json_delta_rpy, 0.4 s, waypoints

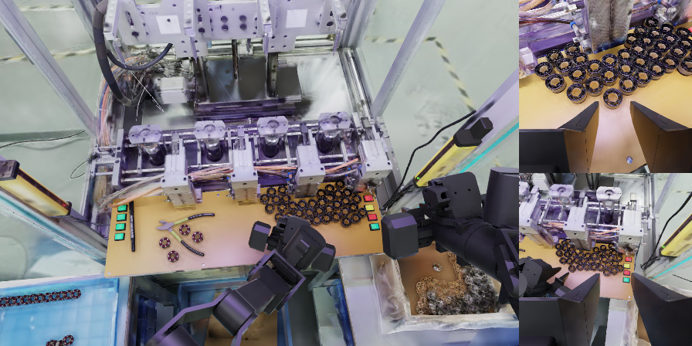R 320 -261 310, 64 9 -77, 13 -99 0, 29. L 377 -93 52, 66 -29 -69, -41 -91 0, 30. Camera 149 22 832, 45 -5 -89, -9 -100 1

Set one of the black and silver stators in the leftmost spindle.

{"right": {"position": {"x": -0.1, "y": -0.2, "z": 0.2}, "rotation": {"roll": 0.0, "pitch": 0.0, "yaw": -0.1}, "grip": 0.36}, "left": {"position": {"x": 13.4, "y": -7.1, "z": -32.7}, "rotation": {"roll": -0.3, "pitch": 0.0, "yaw": -0.1}}}
